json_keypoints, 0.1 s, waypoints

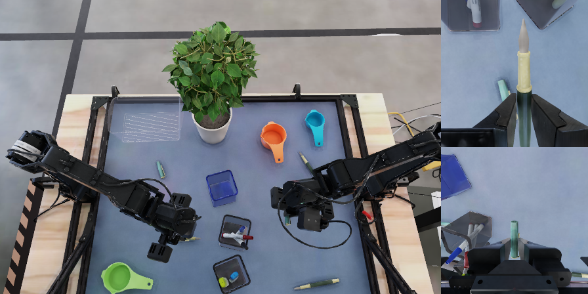R -88 -177 109, -18 34 -92, -12 -94 -33, 11. L -150 129 108, -22 -37 -90, -95 30 11, 11. Camera -295 29 1035, 41 -1 -91, -1 -100 1
{"right": {"points": [-66.9, -218.4, 219.7, -86.3, -162.4, 114.2, -90.1, -191.6, 104.0]}, "left": {"points": [-123.5, 172.7, 216.0, -165.0, 133.5, 109.3, -135.4, 124.1, 105.9]}}

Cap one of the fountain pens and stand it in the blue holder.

{"right": {"points": [-46.0, -192.8, 244.9, -73.0, -117.5, 154.9, -81.7, -133.4, 146.5]}, "left": {"points": [-78.0, 197.4, 229.9, -123.2, 117.4, 152.0, -104.3, 111.5, 149.7]}}
